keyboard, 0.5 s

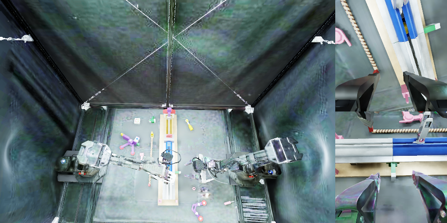R 138 1101 180, -84 55 -2, -3 0 100, 48. L -19 1105 136, -4 100 1, 93 3 -36, 40. Camera 1216, 2 89 45, 100 -2 0

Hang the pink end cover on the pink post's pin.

L> a50 f15 w28 e19
